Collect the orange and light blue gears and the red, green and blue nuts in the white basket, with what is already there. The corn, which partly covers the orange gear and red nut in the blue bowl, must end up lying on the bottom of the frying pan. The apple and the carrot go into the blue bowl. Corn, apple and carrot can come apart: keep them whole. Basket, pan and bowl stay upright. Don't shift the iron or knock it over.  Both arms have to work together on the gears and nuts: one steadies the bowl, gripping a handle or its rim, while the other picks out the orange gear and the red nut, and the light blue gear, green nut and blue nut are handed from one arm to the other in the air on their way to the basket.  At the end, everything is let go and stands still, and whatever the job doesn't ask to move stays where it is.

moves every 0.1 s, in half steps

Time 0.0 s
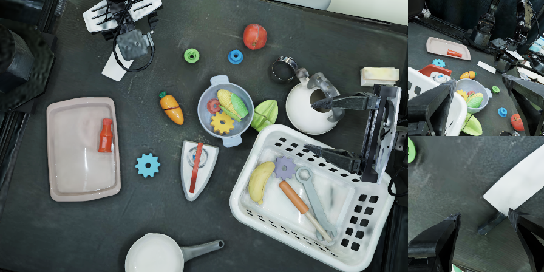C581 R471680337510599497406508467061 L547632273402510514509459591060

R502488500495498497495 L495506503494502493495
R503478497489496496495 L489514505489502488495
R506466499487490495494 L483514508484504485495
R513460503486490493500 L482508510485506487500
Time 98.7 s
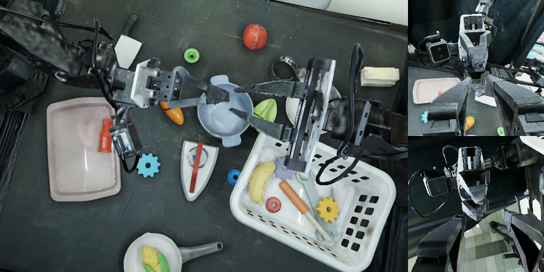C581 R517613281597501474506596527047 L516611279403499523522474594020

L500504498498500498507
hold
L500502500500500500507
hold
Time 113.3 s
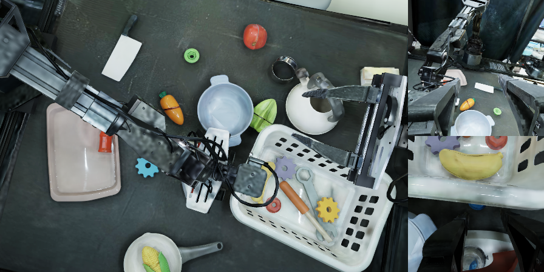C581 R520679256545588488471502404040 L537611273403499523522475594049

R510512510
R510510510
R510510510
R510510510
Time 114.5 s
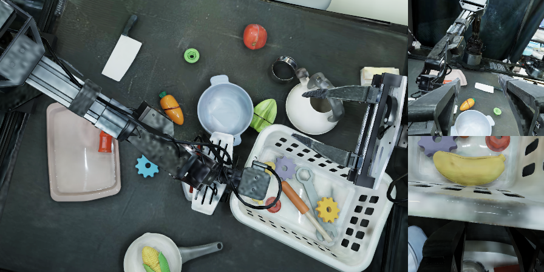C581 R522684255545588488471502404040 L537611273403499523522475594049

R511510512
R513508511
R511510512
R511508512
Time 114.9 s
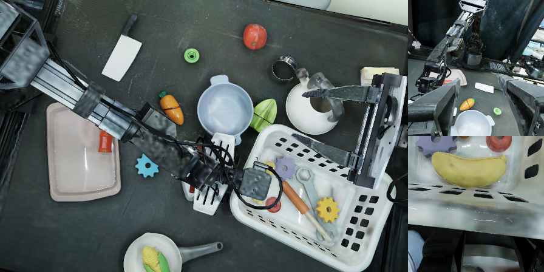C581 R523685255546588488471502404040 L537611273403499523522475594049

R511510512
R511512512
R509514514
R507512513
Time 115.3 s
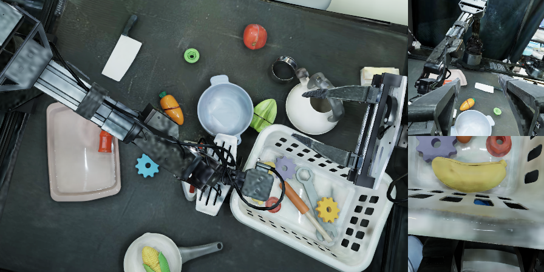C581 R524685254547588488471502404040 L537611273403499523522475594049

R500500500500500500500
R500500500
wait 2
R499502506
R500502510500502498500
R501502512
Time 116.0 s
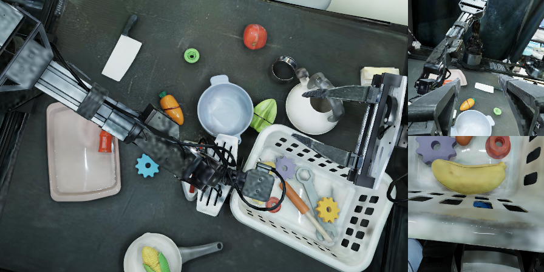C581 R525685254547587487470502405040 L537611273403499523522475594049

R500502516
R498500519500500500500
R498500519
R498500519
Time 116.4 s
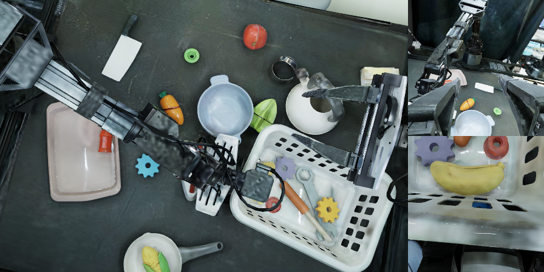C581 R525685254548587486468502405040 L537611273403499523522475594049

R498500519
R498500521
R500500516
R501498514
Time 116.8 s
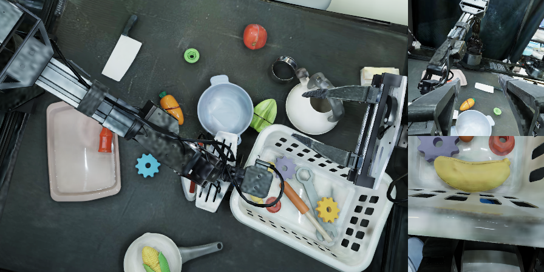C581 R525686256547587487469502405040 L537611273403499523522475594049

R501496506
R500494498
R502492498
R500494498
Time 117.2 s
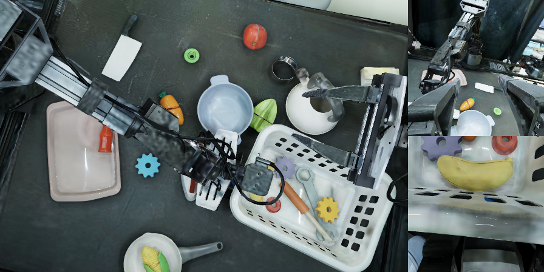C581 R525686256547587487470502405040 L537611273403499523522475594049

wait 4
R502504498
R503506497
R505508497
R505512497
R505514497
R505514497
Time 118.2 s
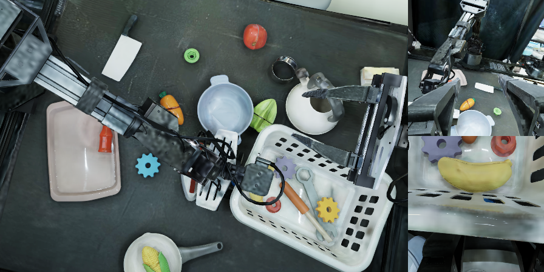C581 R525685256548587486470502405040 L537611273403499523522475594049

R503514495
R505514497
R505512497
R505514497
R502508500
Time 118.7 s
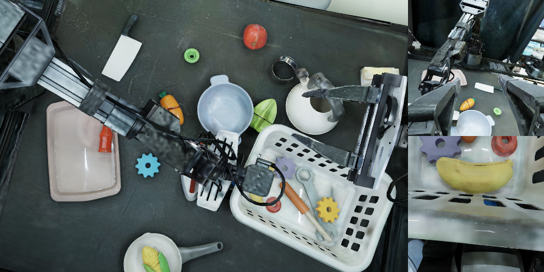C581 R525687256547587487469502405039 L537611273403499523522475594049

R502504500
hold
hold
R500500500500500500495
R500502500500500500495
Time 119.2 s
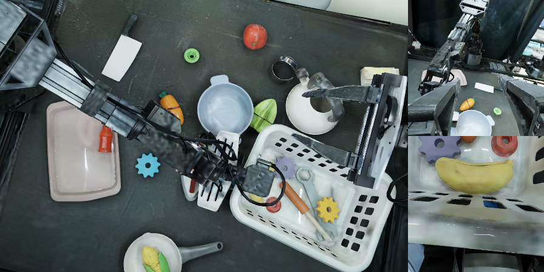C581 R525687256548587487469502405036 L537611273403499523522475594049

R500498500500500498492
R500502500500500500492
R498502500500500500492
R498502500500500502492
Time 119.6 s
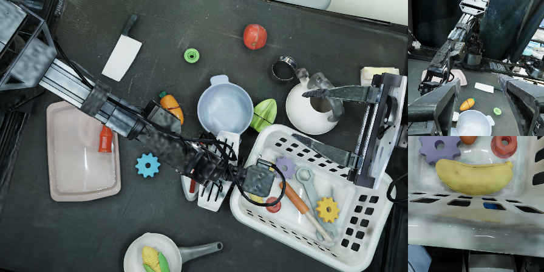C581 R526687256548587486469502405026 L537611273403499523522475594049

R498502500500500502492
R498502500500500500492
R498502502500500500495
R498502500500500500495
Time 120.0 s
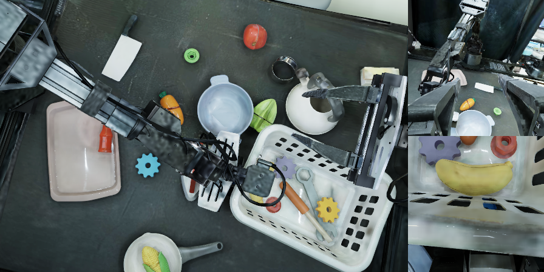C581 R526687255548587486469502405025 L537611273403499523522475594049

R498500500500500500506
hold
hold
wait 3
R493490504
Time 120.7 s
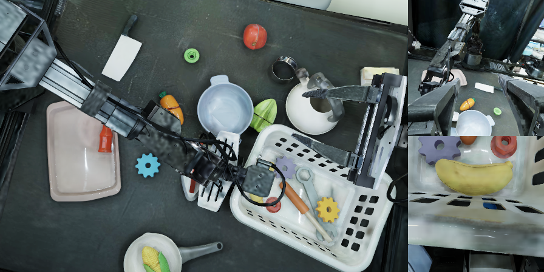C581 R526687256548587486469502405025 L537611273403499523522475594049

R489480505
R483466506
R480456504
R480438500
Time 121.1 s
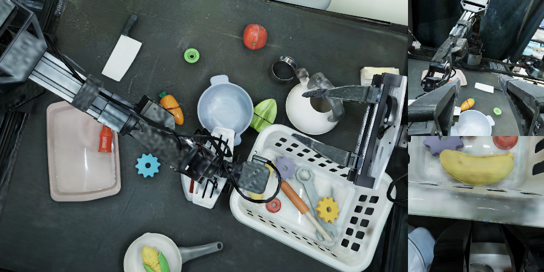C581 R522684258547588488470503405025 L537611273403499523522475594049

R476430501
R464410504495500497500
R454394506493498495500
R464406504479494490500
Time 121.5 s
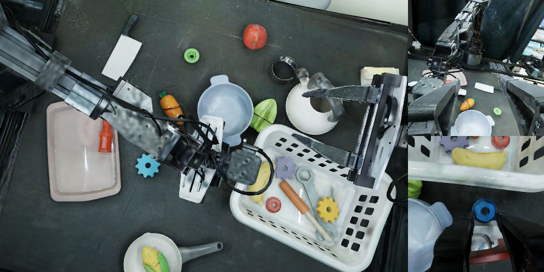C581 R517671260548586486472500404025 L537611273403499523522475594049

R478426503468488487500
R492442508462482486500
R502446516462478484500
R508448525461476482500
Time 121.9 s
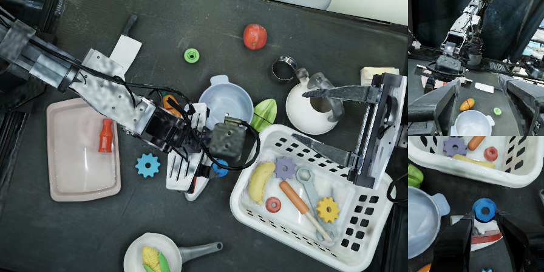C581 R514662261557578473481481404025 L537611273403499523522475594049

R507448523463476482500
R509448523463476482500
R509450523465476481500
R510448525465474481500
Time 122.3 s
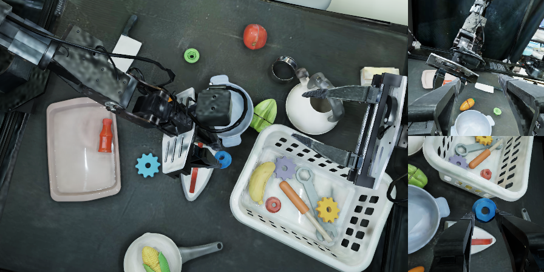C581 R515654263568565466491462408025 L537611273403499523522475594049

R510448525465474479500
R508452527467472479500
R510450528467472479500
R508450527467474479500
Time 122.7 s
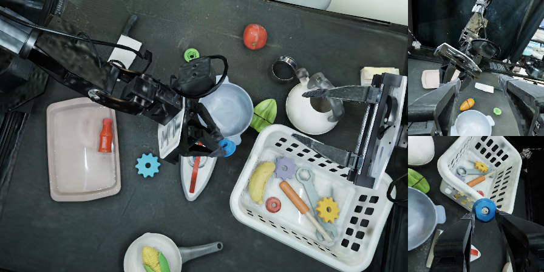C581 R516646267581549468502443418025 L537611273403499523522475594049

R508448525470478476500
R508450527474478475500
R508450527474474475500
R506450527472472476500
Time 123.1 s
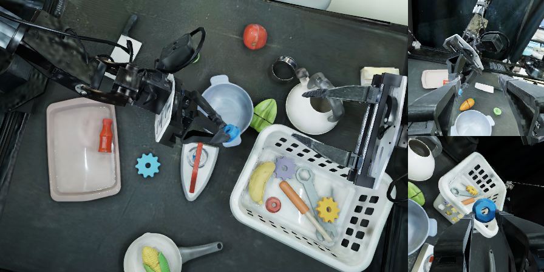C581 R518638272591532474505429430025 L537611273403499523522475594049

R505450521472474476500
R506450517474474477500
R507450515474474477500
R513454511474474477500
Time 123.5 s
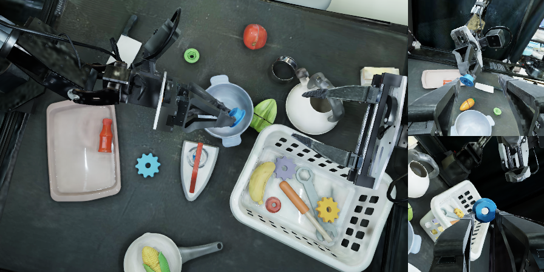C581 R519628276598514486504417444025 L537611273403499523522475594049

R518456508476472477500
R529462500476472477500
R535460492476472477500
R540462485476472477500
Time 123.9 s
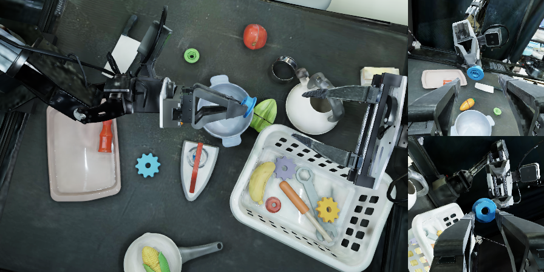C581 R524621278600499503501409458025 L537611273403499523522475594049

R539464483474470477500
R539468483474470477500
R537468482476470477500
R523482485486482485500
